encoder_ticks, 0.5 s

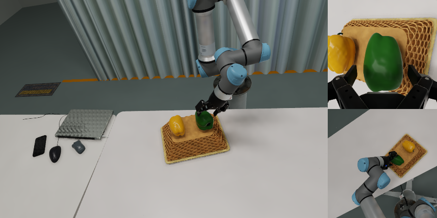R joints 137 -87 -119 -76 64 179, 439 104 166, 19 -44 -87, -73 53 -43, 88. Camera 1063 597 1039, -44 -56 -70, -63 75 -20
3604,1063,692,1178,2772,4080,88

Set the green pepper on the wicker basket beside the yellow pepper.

3622,1100,779,1048,2776,4100,89
